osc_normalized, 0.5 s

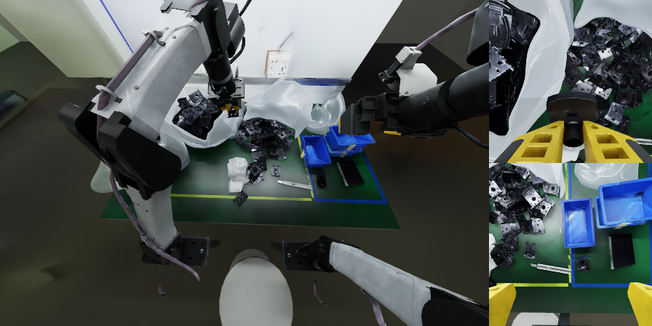R 272 -271 300, 46 2 -89, 1 -100 -2, 94. L 425 57 225, 30 -11 -95, 0 -99 11, 14. Camera 43 -1 536, 48 3 -88, 4 -100 -1

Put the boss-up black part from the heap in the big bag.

[0.000, 0.000, 0.000, 0.000, 0.000, 0.000, -1.00, 0.142, 0.358, -0.004, 0.066, -0.020, 0.016, 0.82]
